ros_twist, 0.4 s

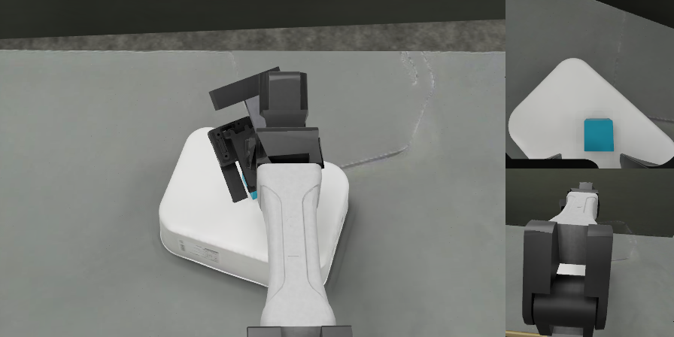R 344 -132 165, 52 1 -85, -2 -100 -3, 67. Camera -40 64 1063, 40 -19 -89, -43 -90 0

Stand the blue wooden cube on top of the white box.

twist: {linear: {x: 0.000, y: -0.001, z: 0.002}, angular: {x: -0.01, y: -0.01, z: -0.01}}
gripper: {position: 0.066}
